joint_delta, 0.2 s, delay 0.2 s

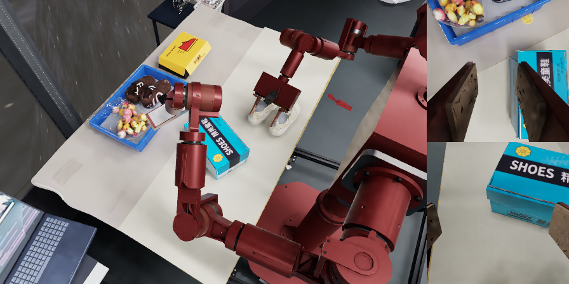R joints 149 -70 -134 -92 84 78 -31, 369 -46 175, 5 76 -65, 100 -8 -1, 74. L joints 10 84 -39 -77 -55 96 -34, 577 188 301, 41 -28 -87, -40 -91 10, 26. Camera 159 593 1062, 29 -44 -85, -84 -54 -1

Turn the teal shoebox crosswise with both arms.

L639512569539597349504501
